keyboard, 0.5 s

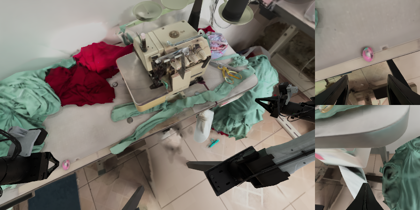R 464 582 258, -67 49 56, 73 31 60, 0. L -339 449 -12, -2 100 6, 99 1 11, 51. Camera 548, -1 93 38, 100 1 0

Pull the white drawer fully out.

R> r1 w1 L> x1
